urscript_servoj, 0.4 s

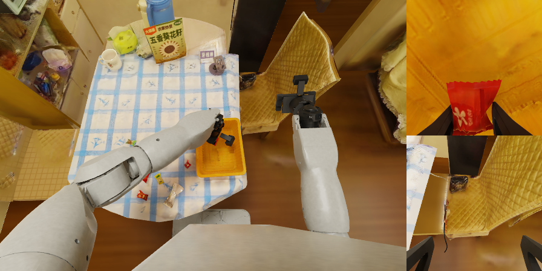R joints 5 -8 -1 98 1 -41 0, 601 -292 239, 79 -10 -61, -1 -99 15, 89. L joints 32 18 -71 -64 -41 18 64, 495 20 28, -1 1 -100, -88 47 1, 37. Torso joints -111. Base. Head 0 69. Camera 159 58 932, 36 0 -93, 1 -100 0
servoj([0.0918, -0.1314, -0.0173, 1.7191, 0.0177, -0.7208, -0.0021]) # right
rq_move(2) # right
servoj([0.5643, 0.3186, -1.2422, -1.1129, -0.7203, 0.3150, 1.1155]) # left
rq_move(151) # left
set_torso([-0.111])
set_base([0.000, 0.000, 0.0000])
set_head([0.0000, 1.1976])

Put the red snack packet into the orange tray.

servoj([0.5638, 0.3149, -1.2422, -1.1067, -0.7203, 0.3094, 1.1123]) # left
rq_move(107) # left
set_base([0.000, 0.000, -0.0002])
